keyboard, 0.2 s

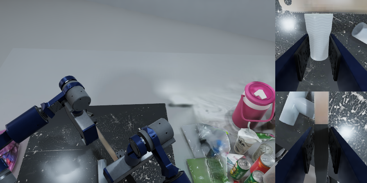R -48 787 323, -14 97 20, 81 0 58, 20. L -201 796 456, 0 100 0, 59 0 -80, 24. Camera 882, -1 75 66, 100 1 0

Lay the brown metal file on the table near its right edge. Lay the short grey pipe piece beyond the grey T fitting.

R> d7 w5 x20 L> s1 i1 x24
